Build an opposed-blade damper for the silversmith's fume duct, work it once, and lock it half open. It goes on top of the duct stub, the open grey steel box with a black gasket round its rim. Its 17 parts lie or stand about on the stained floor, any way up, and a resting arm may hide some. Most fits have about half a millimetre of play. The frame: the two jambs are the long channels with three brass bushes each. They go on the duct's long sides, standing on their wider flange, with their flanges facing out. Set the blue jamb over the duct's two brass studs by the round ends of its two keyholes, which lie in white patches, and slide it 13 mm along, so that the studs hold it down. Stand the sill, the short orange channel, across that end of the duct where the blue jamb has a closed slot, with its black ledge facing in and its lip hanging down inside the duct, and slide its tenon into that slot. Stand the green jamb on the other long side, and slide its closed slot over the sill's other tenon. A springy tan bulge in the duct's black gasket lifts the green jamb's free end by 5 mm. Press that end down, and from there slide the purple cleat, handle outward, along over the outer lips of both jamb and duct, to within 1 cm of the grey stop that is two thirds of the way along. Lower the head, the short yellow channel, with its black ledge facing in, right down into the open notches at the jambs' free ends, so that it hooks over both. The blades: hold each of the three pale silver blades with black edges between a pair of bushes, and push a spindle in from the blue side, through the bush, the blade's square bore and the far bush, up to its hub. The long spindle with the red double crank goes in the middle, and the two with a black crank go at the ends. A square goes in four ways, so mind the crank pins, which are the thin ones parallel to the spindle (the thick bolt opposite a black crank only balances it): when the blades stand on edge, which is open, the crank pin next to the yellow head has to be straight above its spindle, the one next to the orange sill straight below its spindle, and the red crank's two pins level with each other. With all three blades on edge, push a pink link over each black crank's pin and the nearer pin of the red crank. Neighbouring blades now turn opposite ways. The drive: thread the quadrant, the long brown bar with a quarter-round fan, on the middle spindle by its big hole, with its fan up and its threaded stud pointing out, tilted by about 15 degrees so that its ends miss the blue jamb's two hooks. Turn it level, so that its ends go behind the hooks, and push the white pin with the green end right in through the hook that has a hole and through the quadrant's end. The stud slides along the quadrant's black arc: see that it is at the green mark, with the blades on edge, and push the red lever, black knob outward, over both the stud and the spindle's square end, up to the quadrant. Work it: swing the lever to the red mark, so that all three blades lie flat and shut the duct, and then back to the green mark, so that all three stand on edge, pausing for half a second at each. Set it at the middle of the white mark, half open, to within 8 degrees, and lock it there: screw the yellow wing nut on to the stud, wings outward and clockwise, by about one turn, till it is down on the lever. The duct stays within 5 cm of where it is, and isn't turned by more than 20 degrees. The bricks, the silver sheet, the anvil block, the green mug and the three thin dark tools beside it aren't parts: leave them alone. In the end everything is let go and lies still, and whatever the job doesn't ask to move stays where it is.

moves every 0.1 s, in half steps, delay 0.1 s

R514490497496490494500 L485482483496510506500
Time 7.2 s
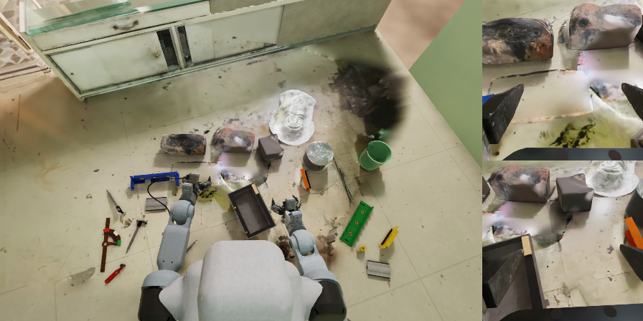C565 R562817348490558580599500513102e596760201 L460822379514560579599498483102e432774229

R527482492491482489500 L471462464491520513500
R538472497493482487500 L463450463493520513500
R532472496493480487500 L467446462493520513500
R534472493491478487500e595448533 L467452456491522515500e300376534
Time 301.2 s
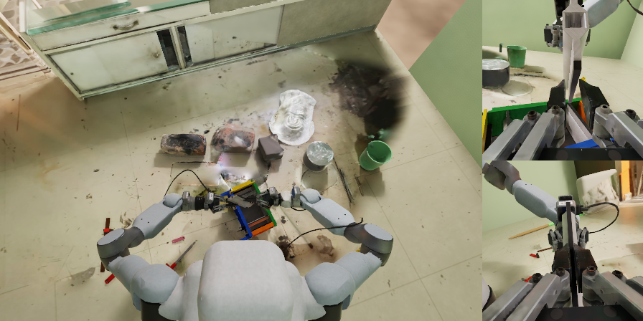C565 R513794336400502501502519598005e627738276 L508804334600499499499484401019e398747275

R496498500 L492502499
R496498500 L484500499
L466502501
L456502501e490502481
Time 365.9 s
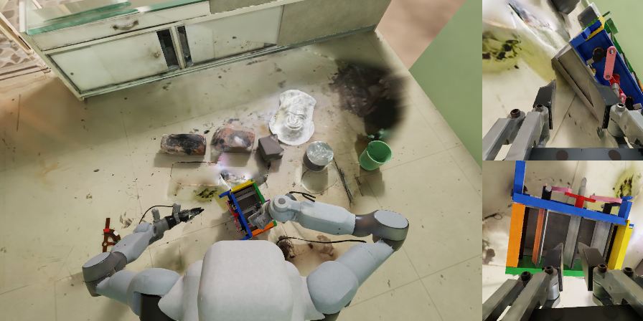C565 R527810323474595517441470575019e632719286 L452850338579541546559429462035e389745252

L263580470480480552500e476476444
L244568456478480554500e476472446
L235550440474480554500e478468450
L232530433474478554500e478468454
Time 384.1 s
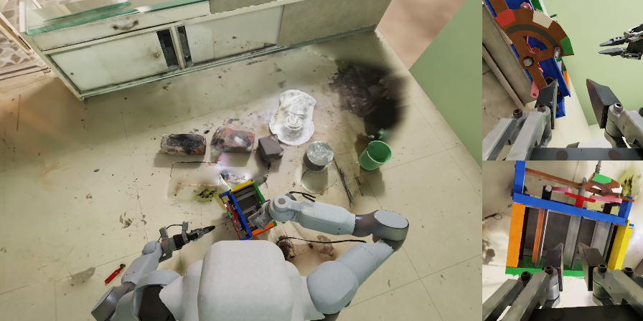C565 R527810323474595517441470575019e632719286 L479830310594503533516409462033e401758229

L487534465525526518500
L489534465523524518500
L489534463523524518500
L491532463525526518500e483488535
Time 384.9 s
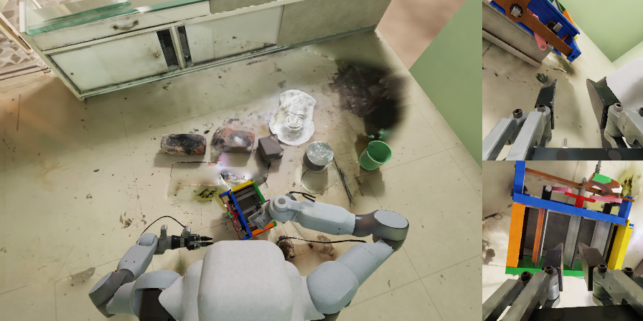C565 R527810323474595517441470575019e632719286 L477842294598520501514434426033e397755240

L489532467525524518500
L491528465525524516500e477478518
L493528462525526516500e477476518
L491530459525528518500
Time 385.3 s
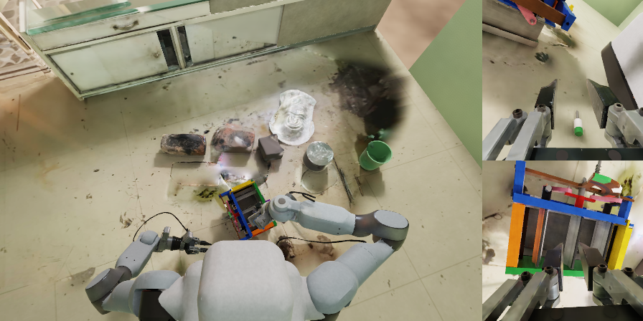C565 R527810323474595517441470575019e632719286 L474849287593534489507450413033e394752242

L495528462525526516500
L495526462525526516500
L495524464523524514500
L495522466521522512500
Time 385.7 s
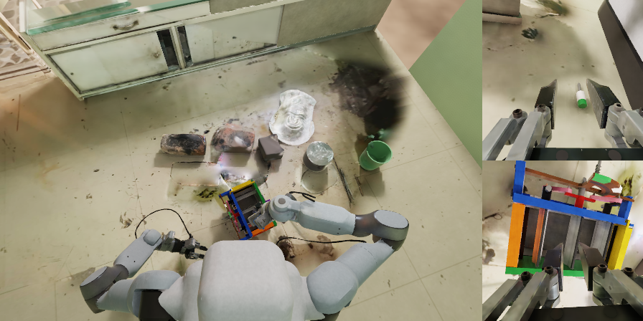C565 R527810323474595517441470575019e632719286 L472855280586547480496467406033e390748243

L498520468519520513500
L498518472517518511500
L501508482508510505500
L499508484508508503500
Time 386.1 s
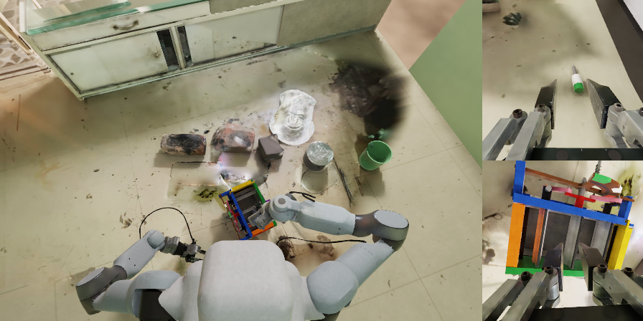C565 R527810323474595517441470575019e632719286 L472859275580556476487477404033e389746242

L495512484511510507500
L497508484506508506500
L499506486506506504500
L495510486508508505500
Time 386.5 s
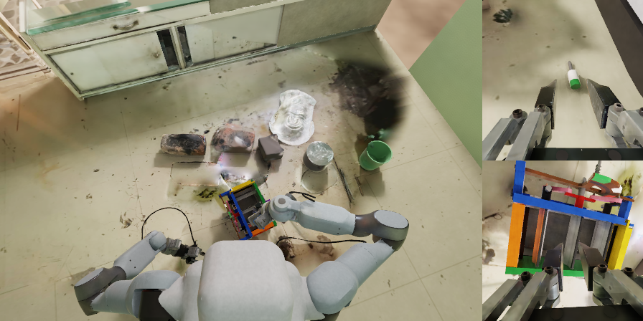C565 R527810323474595517441470575019e632719286 L471861273576560475483482403033e388745242

L497506486506508504500
L499506488506506504500
L497510486506508506500
L499506488502506504500
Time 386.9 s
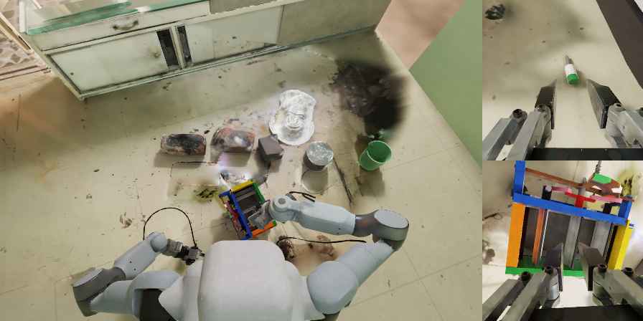C565 R527810323474595517441470575019e632719286 L471863270572564474478486404033e387745241

L502500496
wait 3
L500506498
L504512498
L508514497
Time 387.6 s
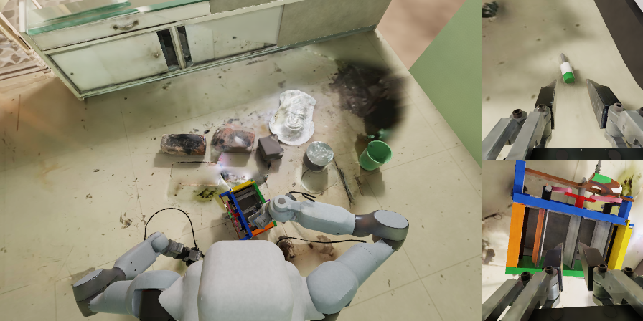C565 R527810323474595517441470575019e632719286 L471864270572564473477486404033e388745241

L510514497502498498500
L508514497
L504512496
L506510496
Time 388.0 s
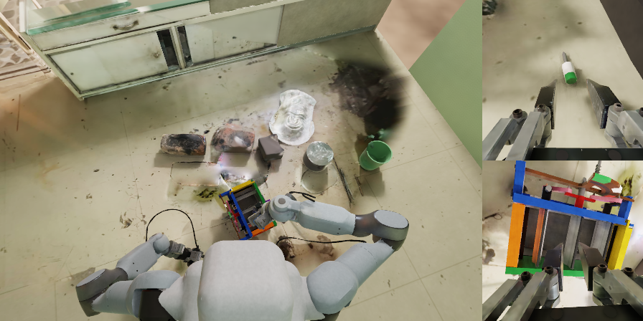C565 R527810323474595517441470575019e632719286 L472866270573564474478487403033e389747241

L508512497
L512514497
L510514497
L506508498
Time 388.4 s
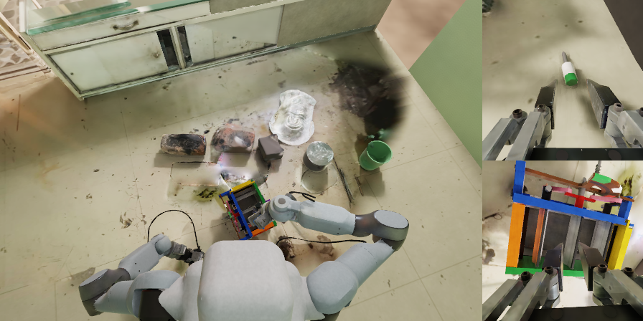C565 R527810323474595517441470575019e632719286 L474868269573564474478487403033e390748241

L506508498
L510510499
L512512497
L508508499
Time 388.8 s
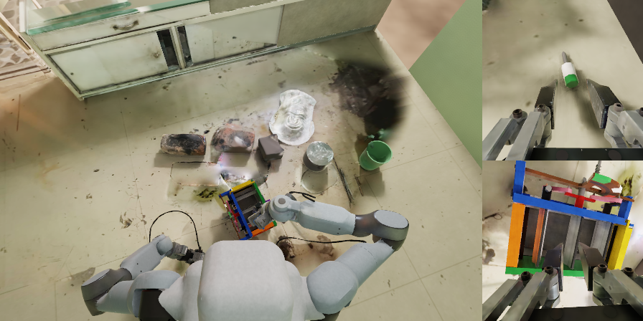C565 R527810323474595517441470575019e632719286 L475870268573564474478487403033e392750241

L508508497
L510510497
L510508497
L508508497
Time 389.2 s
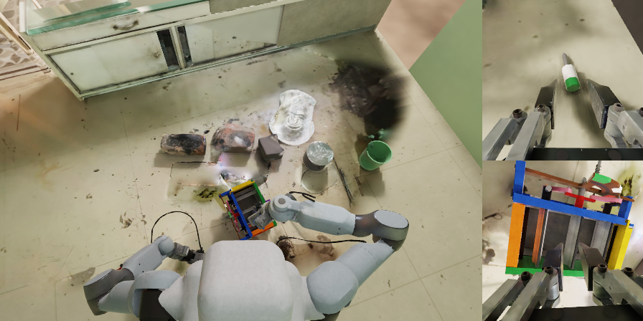C565 R527810323474595517441470575019e632719286 L477871268573564474478487403033e393751241

L510510497
L510508497
L504504500
hold
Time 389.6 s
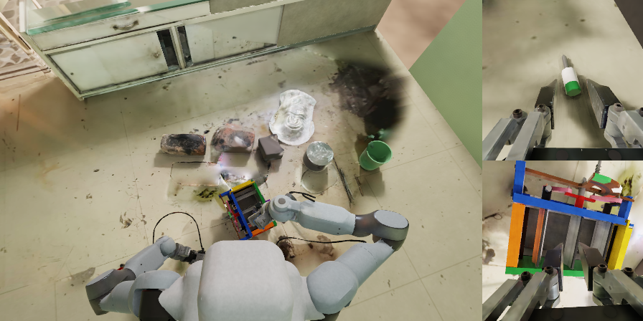C565 R527810323474595517441470575019e632719286 L478872267573564474478487403033e394752241

hold
hold
L502502500500500500472
L502500500500500500472
L500500500500500500481
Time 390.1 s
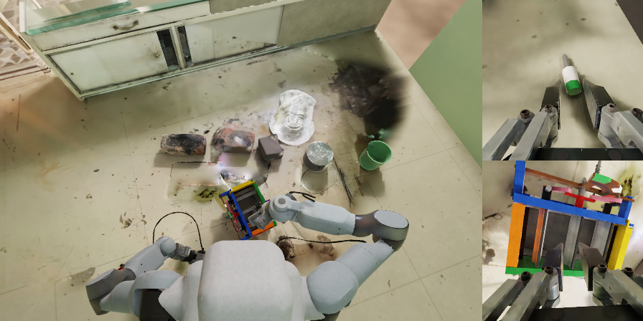C565 R527810323474595517441470575019e632719286 L478872268573564474478487403016e394752241

L500500500500500500490
L500500500500500500490
L500500500500500500490
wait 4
L500490500
L500480500
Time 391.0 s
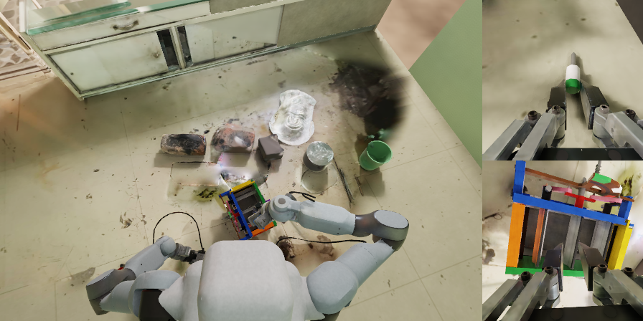C565 R527810323474595517441470575019e632719286 L478872268572564474478487403016e393751241

L500460498
L500446498
L502436500
L504432500
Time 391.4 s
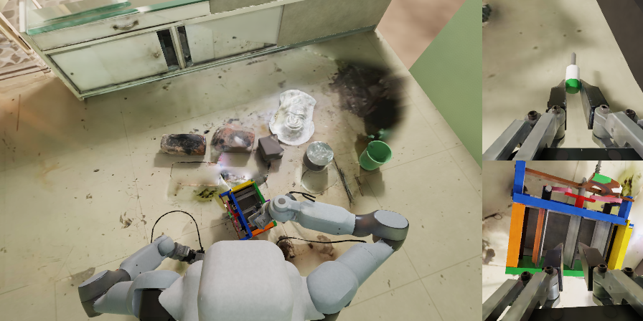C565 R527810323474595517441470575019e632719286 L478863268572564475478487403016e389746240

L504456498
L504482498
L502496496
hold
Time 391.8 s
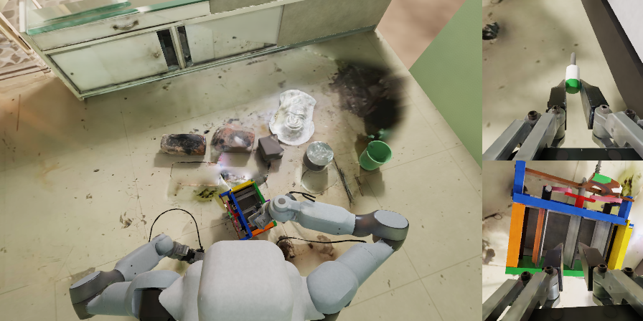C565 R527810323474595517441470575019e632719286 L478858268573564475478487403016e386742239

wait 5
R503498486496504504500 L511484515498486496490
R506498473492506507500 L524470528493470492490
R506498471492506507500 L529464534493464492490
R504496476494506506500 L531464532493464492490
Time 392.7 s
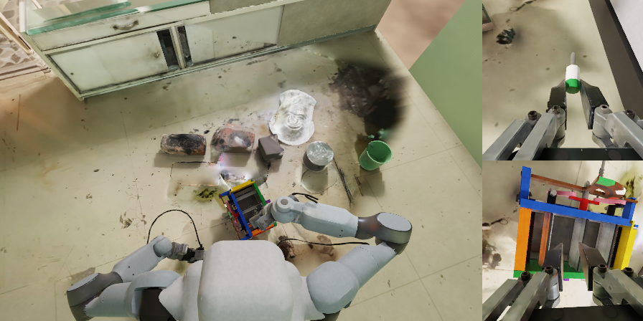C565 R529810320471595514444472578019e634718283 L482853273578560485494484402016e384740237

R504496478494504506500 L531462532493466492490
R504496478494504506500 L530462530493466492490
R503496482494504506500 L531462532495464492490
R503496484496504504500 L530462530495464490490
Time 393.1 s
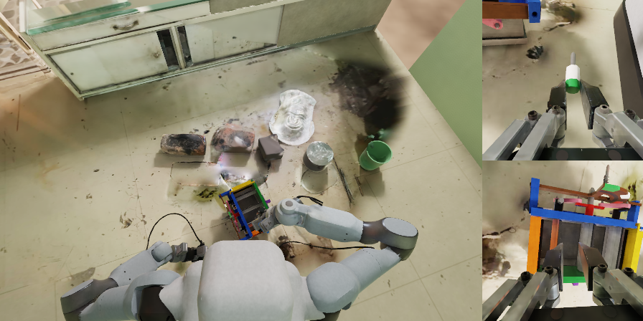C565 R529810315468594511448473581019e637717278 L488845280583556504519479404015e383737232

R503498488496504504500 L530466528493468490490
R501498486496504504500 L526470528493470492490
R502498494 L526482526496472494490
L526494520496476494490
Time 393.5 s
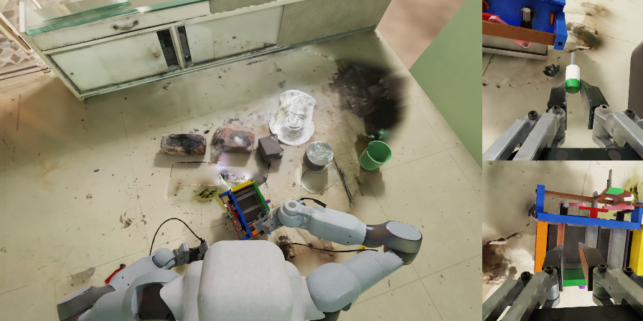C565 R530809313466593510450473583019e638717276 L493840286583552521538474412015e383737227

L517510513498486496490
L507520508500494498490
Re500510494 L500518504
Re499510492 L502516502
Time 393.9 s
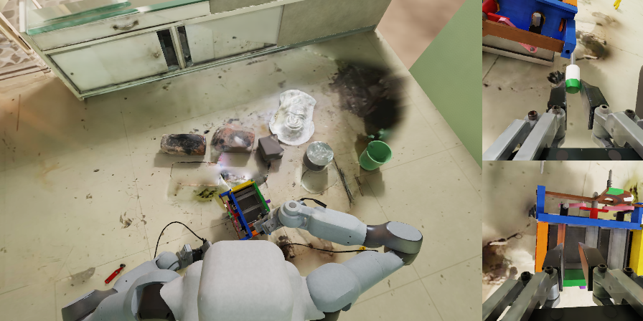C565 R530809313466593510450473583019e638717276 L495842288582551525544472415015e386739225

L506516502
L506514502
L506512504
L510510505
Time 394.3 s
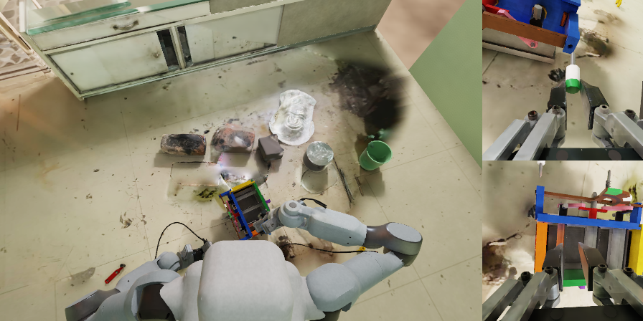C565 R530809313466593510451473583019e638718275 L496845288582551525544472415015e387741225

L508508503
L508506503
L510506503
L510504503
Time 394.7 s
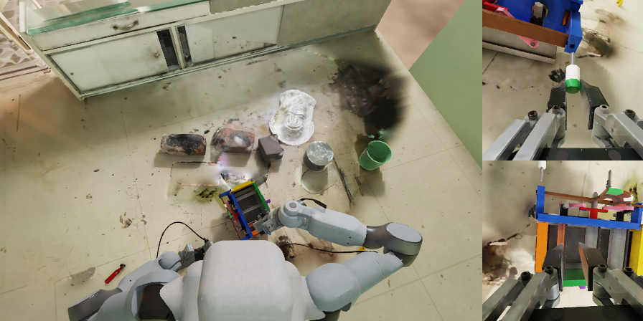C565 R530809313466593510450473583019e638718275 L497846289582551525544472415015e388743225

L506504502
L502502502
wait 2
L506502502496500496490
L510502503491498493490
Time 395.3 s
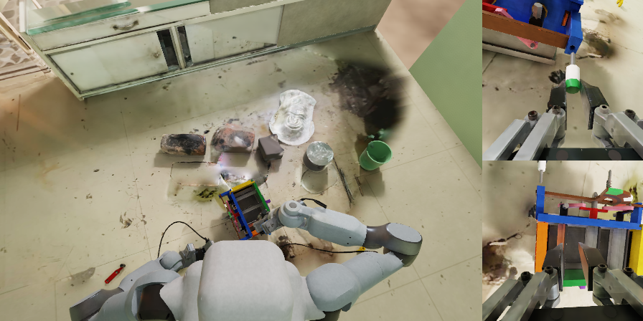C565 R530809313466593510450473583019e638718275 L498846289583550525543470415015e389744226

L513502509496498494490
L513502509
L510500505
L510502503
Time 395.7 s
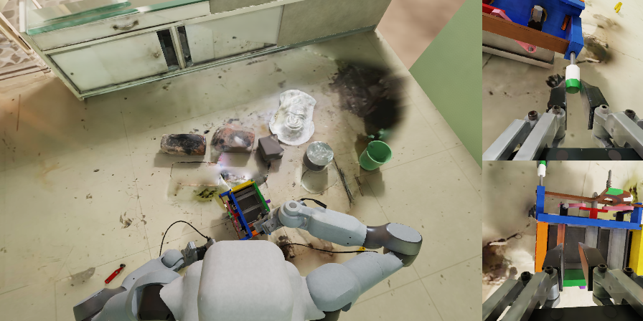C565 R530809313466593510450473583019e638718275 L500846290584548524543467416015e391746226

L512502505
L510500505
L510498505
L513498507
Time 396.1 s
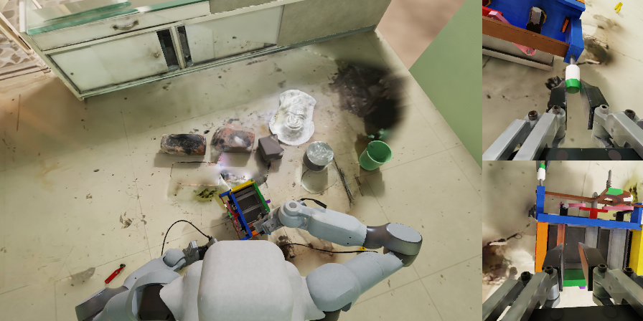C565 R530809313466593510450473583019e638718275 L502846291584549524543467416015e392747226

L512498505
L508498503
L504498502
hold
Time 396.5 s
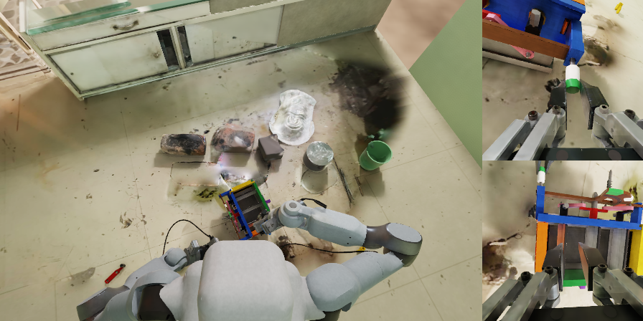C565 R530809313466593510450473583019e638718275 L503846292584549524543467416015e392748227

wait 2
L508496505
L515494507
L519494509
L523494512
L500500500500500500490
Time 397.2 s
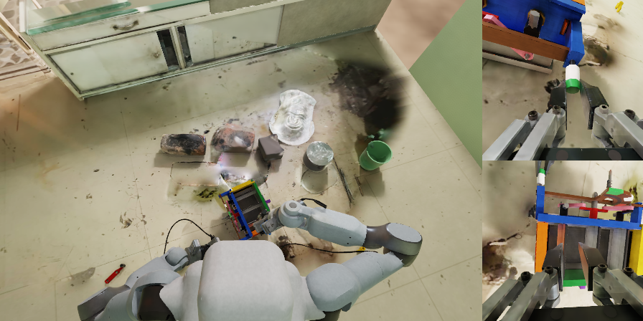C565 R530809313466593510450473583019e638718275 L505847292583550523543467416015e392749227

L500500500
hold
hold
hold
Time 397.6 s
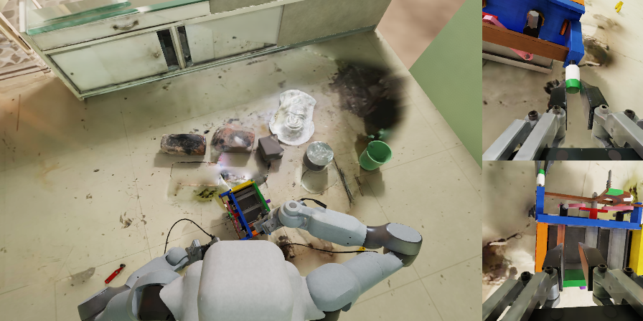C565 R530809313466593510450473583019e638718275 L505846292584549524543468416015e392749227

L504498504
L510494505
L519494509
L525494512
L500500500500500500490
L500500500
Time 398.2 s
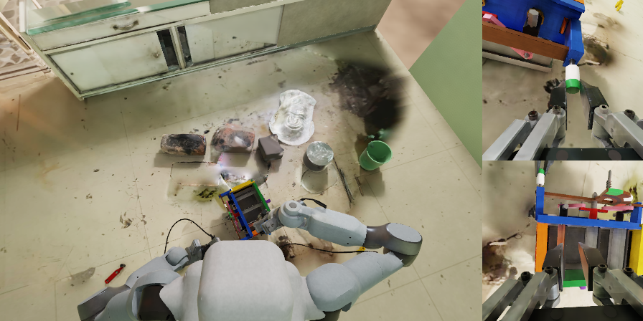C565 R530809313466593510450473583019e638718275 L505846292583550523543467416015e392749227

hold
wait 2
L502498502
L506494506
L513494509
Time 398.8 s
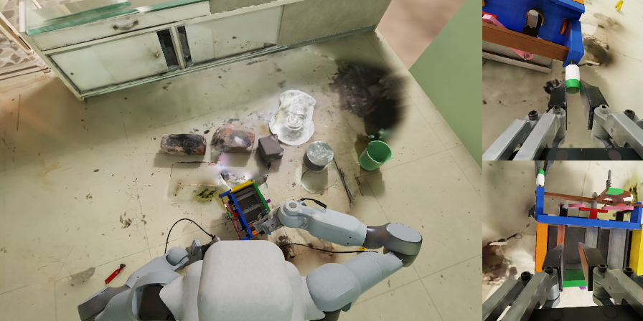C565 R530809313466593510450473583019e638718275 L505846292583551523543467416015e393749227

L517496511
L523494512
L527490516
L500500500500500500490
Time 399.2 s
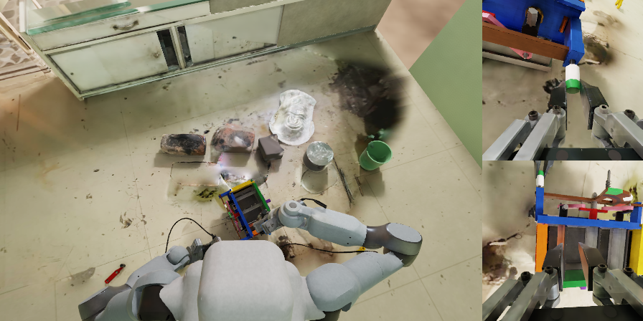C565 R530809313466593510450473583019e638718275 L506847292583552522543467416015e393749227

L500500500
hold
hold
hold
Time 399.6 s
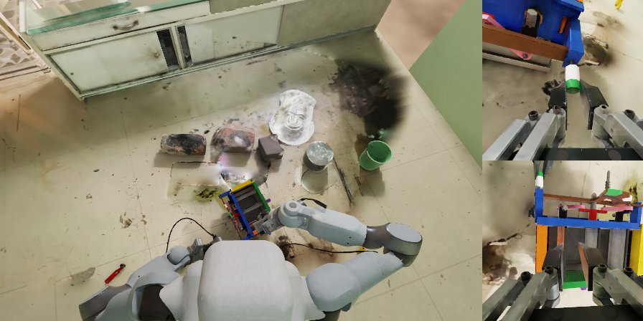C565 R530809313466593510450473583019e638718275 L506847292583551522543467416015e393749227

hold
L506498504
L513494507
L517492511
L523492514
